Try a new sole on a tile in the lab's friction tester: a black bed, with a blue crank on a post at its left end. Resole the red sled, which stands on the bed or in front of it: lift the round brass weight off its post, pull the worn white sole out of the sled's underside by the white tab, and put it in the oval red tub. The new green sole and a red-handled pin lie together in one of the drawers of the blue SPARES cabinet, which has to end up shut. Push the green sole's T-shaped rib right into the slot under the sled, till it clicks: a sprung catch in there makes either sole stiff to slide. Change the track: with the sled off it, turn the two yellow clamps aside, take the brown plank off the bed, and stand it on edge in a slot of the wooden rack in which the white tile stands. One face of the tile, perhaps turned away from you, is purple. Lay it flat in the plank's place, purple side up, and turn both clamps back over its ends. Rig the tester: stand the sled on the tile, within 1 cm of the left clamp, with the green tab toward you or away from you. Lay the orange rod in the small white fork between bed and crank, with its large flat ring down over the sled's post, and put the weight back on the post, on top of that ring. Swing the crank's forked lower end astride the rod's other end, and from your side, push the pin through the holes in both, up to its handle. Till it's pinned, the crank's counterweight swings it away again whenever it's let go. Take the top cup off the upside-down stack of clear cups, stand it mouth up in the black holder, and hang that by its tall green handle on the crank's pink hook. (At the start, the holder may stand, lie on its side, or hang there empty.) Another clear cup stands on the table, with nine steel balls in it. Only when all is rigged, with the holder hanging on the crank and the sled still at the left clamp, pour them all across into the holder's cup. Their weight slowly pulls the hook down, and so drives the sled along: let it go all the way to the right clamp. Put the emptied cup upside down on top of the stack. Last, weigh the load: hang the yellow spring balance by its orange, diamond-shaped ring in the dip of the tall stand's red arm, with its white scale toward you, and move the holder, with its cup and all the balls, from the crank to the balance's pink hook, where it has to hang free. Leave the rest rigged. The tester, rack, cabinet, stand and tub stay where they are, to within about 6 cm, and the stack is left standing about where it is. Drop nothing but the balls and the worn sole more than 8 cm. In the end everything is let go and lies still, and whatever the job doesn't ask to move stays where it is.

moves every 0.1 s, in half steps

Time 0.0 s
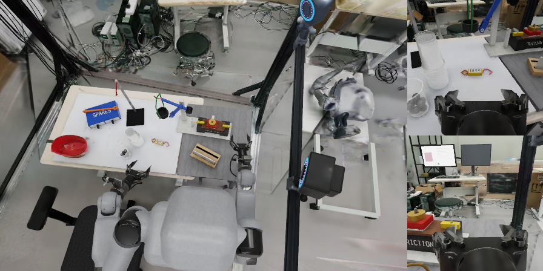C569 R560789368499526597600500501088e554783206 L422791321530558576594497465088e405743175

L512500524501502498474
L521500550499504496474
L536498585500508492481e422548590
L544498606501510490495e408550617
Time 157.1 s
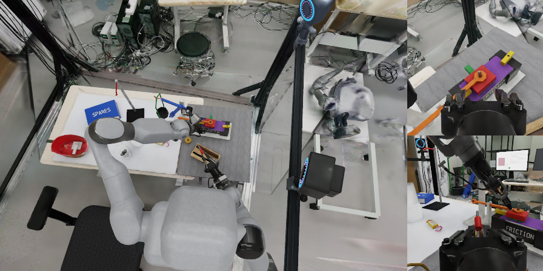C569 R502784335451522584586499550014e573769187 L507789378543577546567507426058e410672318

L398524421512476479500
L396544418508476479500
L398556421507478481500
L414572432507482483500e429574471
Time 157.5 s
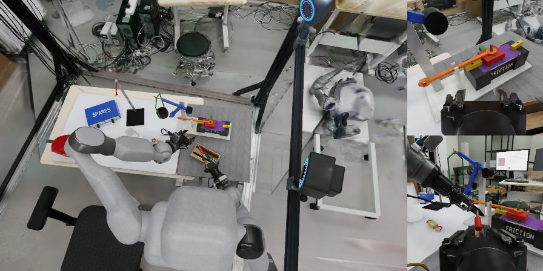C569 R502784335451522584586499550014e573769187 L488795366545565561578504438058e391680311

L424590437504484487500e453584482
L447582454500488492500
L462568464499492496500
L481532488
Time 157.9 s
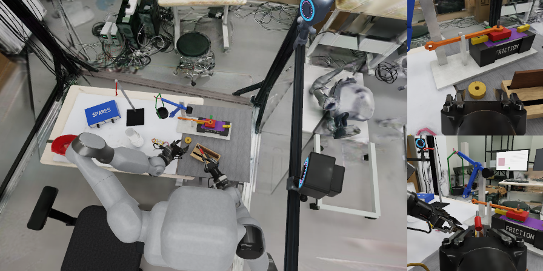C569 R502784335451522584586499550014e573769187 L479809358545561565582500443058e386692309

L488516497
L496498505
L497498503
L499498504
L499498504
L497498503
L497498503
L497498503
L499498504
L497498503
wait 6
L513516518
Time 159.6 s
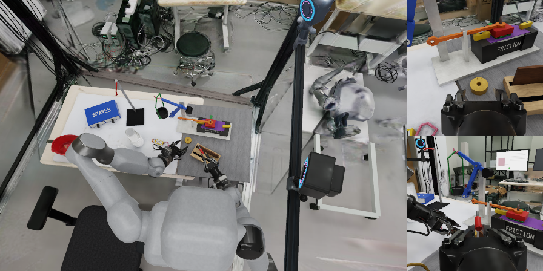C569 R502784335451522584586499550014e573769187 L478810358544561565583500444058e387694310

L525534536
L530540540
L525538536
L515522521
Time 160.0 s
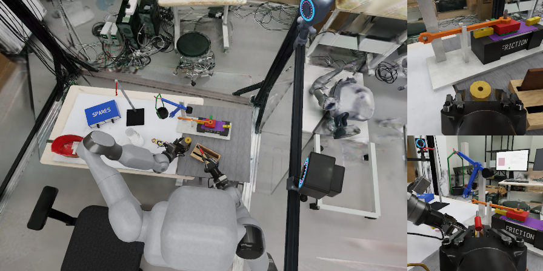C569 R502784335451522584586499550014e573769187 L482816365544561565583500444058e392698314

L507508506
L502502499
L504502499
L504502499
L505502497
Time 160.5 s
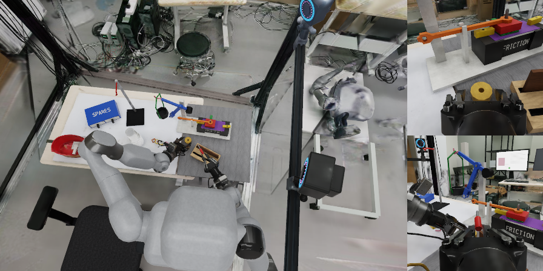C569 R502784335451522584586499550014e573769187 L482817366544561566583500444058e393699315

L503502497
L503502497
L503502497
L503502497
L503502497
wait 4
L500500500500498500460
L500500500500498500460
L502498499500500500460
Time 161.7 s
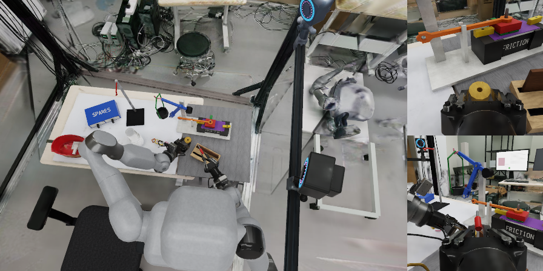C569 R502784335451522584586499550014e573769187 L483817366544561566583500445044e393699315

L501500498500500500460
L500500500500500500460
L500500500500500500460
L504474499
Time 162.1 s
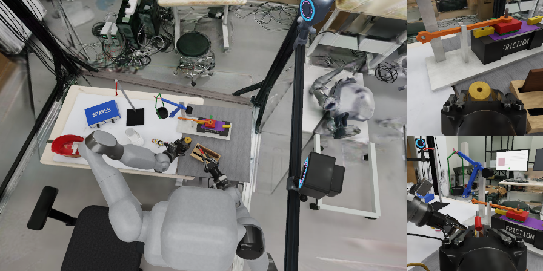C569 R502784335451522584586499550014e573769187 L483817366544562566583500445044e393698315

L508450500
L513410504
L516386509
L529374515
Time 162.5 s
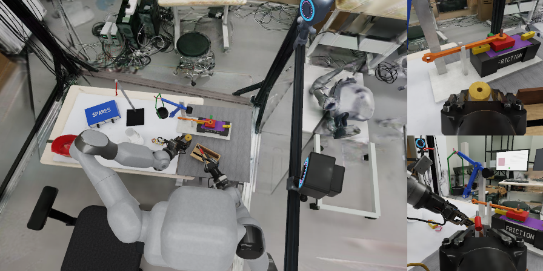C569 R502784335451522584586499550014e573769187 L485802366543563565583500445044e390689312

L536374519
L560392536
L579410552
L596444565
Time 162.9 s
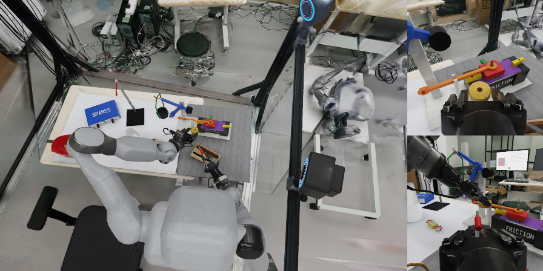C569 R502784335451522584586499550014e573769187 L497785372543563565583499445044e394680313

L599468574
L596488573
L588494569
L564500554
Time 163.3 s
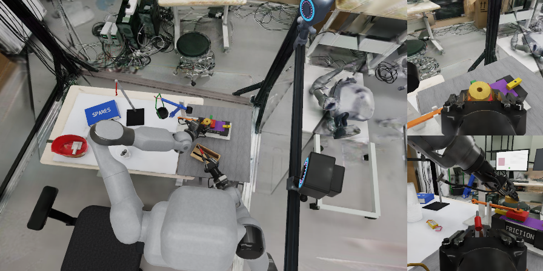C569 R502784335451522584586499550014e573769187 L515783384544562565583500444044e409681321

L543506537
L517506520
L508500509
L501496504
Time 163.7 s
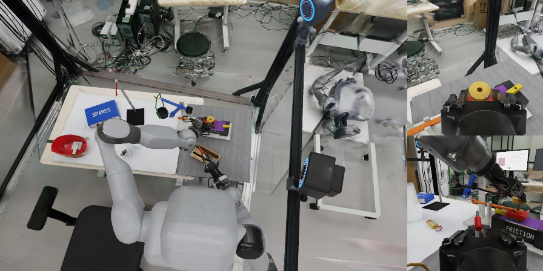C569 R502784335451522584586499550014e573769187 L518784388544562566583500445044e414683323

L501496504
L501494504
L501494504
L501496502
L501496502
L501494504
L501494504
L501496502
L501496504
L501494504
L501502504
L503510503
L501516502
L499520504
L499524504
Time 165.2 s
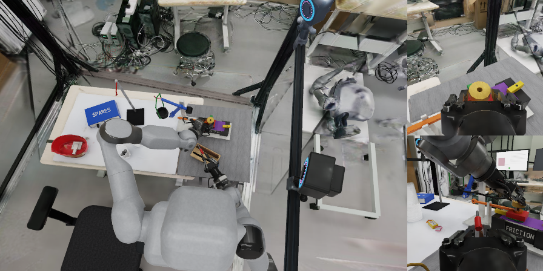C569 R502784335451522584586499550014e573769187 L519788388544562566583500445044e415685324

L499528502
L499516502
L499504504
L501496504
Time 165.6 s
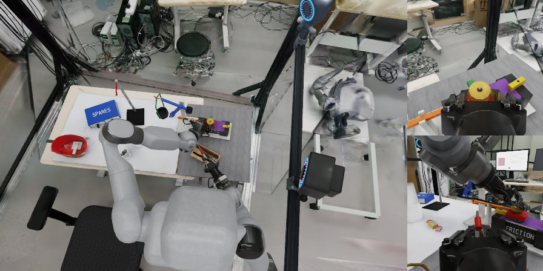C569 R502784335451522584586499550014e573769187 L518791388544562566583500445044e415688325

L501496504
L501496504
L501496504
L501496502
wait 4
L501498502500500500514
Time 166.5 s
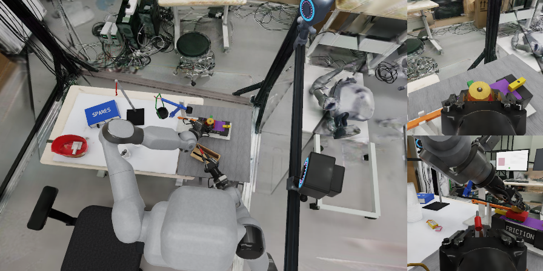C569 R502784335451522584586499550014e573769187 L519791388544562566583500445044e415688325

L502498501500500500513
L500498500500500500511
hold
hold
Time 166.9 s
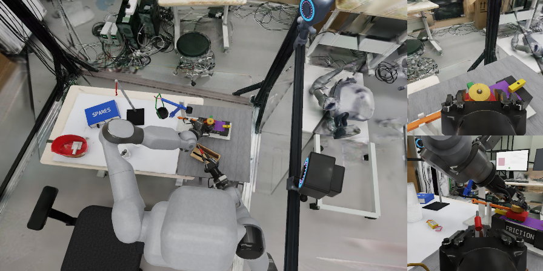C569 R502784335451522584586499550014e573769187 L519790388544561566583500445056e415687324

L498504499
L498504499
L488482484
L476464468
L441450460498486487500
L414450459495472476500
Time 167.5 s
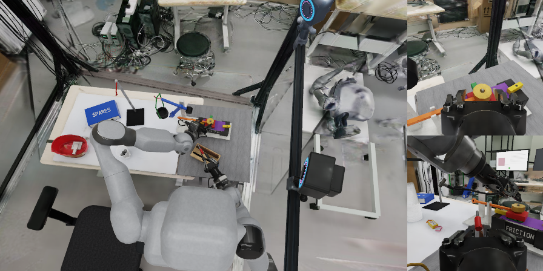C569 R502784335451522584586499550014e573769187 L511782384543558569587495450056e406684320

L392458463492464469500
L388458468492462464500
L382464483491464466500
L383464496492468469500
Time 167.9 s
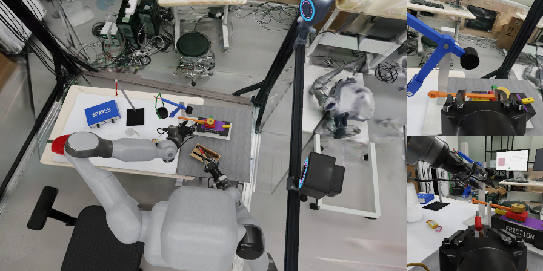C569 R502784335451522584586499550014e573769187 L488773381537552577592471475056e384686306

L382464512496472472500
L381466524497474474500
L383468529496478476500
L389472531496480478500
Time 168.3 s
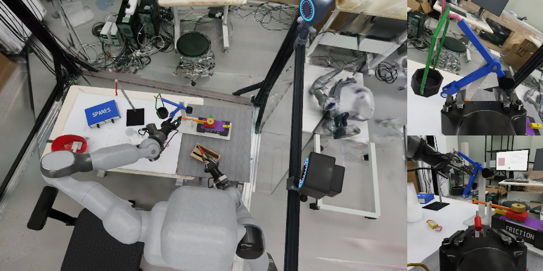C569 R502784335451522584586499550014e573769187 L466766385534548581588454490056e369689289

L428490542498484487500
L470508548500492494500
L497512526
L494510507
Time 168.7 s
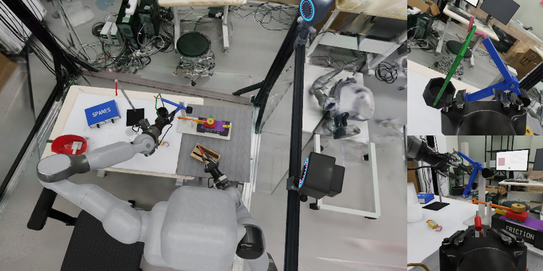C569 R502784335451522584586499550014e573769187 L459766392532546583586450495056e366690286

L499506498
L499506498
L499506498
L499506498
L499506498
L499504498
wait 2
R495494505501500504490e498504506
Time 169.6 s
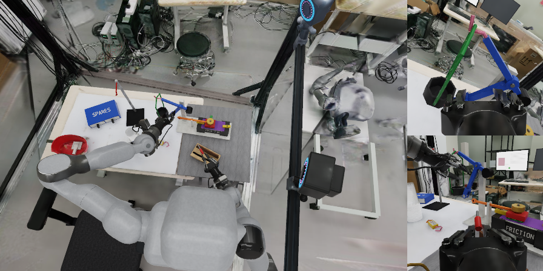C569 R502784335451522584586500550014e573770188 L459766392532546583586450495056e366690286

R482480518504502514490e496514520
R466462538507506525490e491526539
R452450553510508536490e487536559
R442440565510510546490e484542577
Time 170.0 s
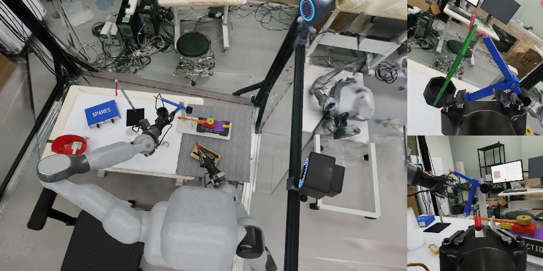C569 R495774343452506588587515546014e571775197 L459766392532547583586450495056e366690286

R438446572505512554490e481544594
R434450577502512557490e479544610
R432470576494512557490e479538623
R430492576486512554490e479528631
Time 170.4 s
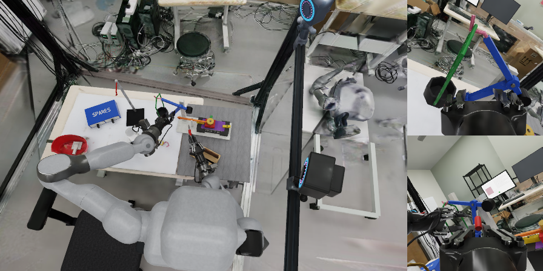C569 R483765359463489592577551537014e567782219 L459766392532547583586450495056e366690286

R426520570478512548490e477518637
R424546561472512540490e477506637
R427564552468510530490e478496633
R433580543467510522490e479486625
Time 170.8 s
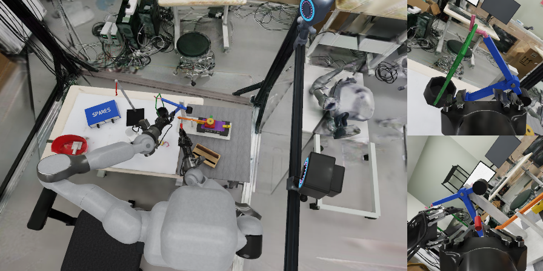C569 R470774371475501597561577516014e563783245 L459766392532547583586450495056e366690286

R446586535467510513490e480478615
R458584523469508508490e482476599
R476572518474508503490e488474580
R486554513482508499490e489478559
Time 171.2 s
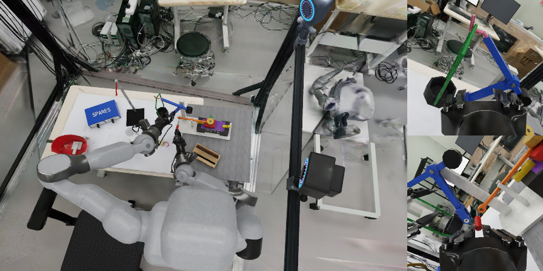C569 R464790376481520596557582494014e560779263 L459766392532547583586450495056e366690286

R492534506490504497490e492486535
R495514503e496494513
R500504500
hold
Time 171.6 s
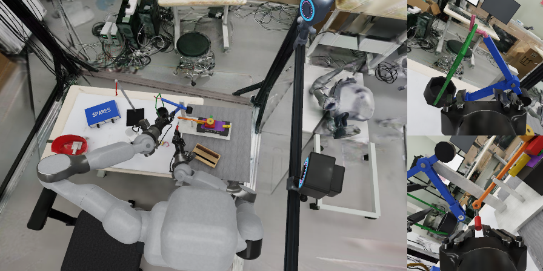C569 R463793376482523596557582492014e559778267 L459766392532547583586450495056e366690286

hold
hold
L502500501500500500460
L500500500500500500460
L502500501500500500460
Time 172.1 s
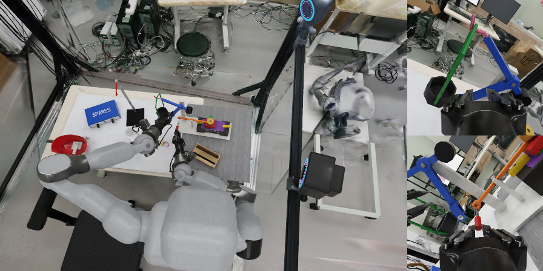C569 R463793376482523596557582491014e559778267 L459766392532547583586450495020e366690286

L502498501500500500474
L502498501500500500487
L501498502
hold
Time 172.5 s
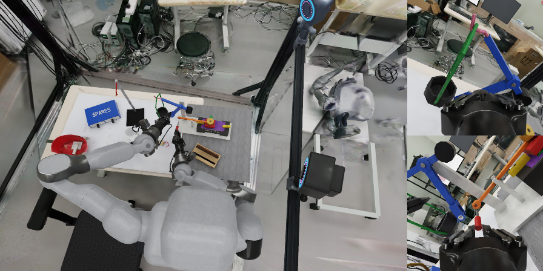C569 R463793376482523596557582491014e559778267 L459767392532547582586450496000e367690286

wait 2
L504506514
L509516526
L510520530
L508520529
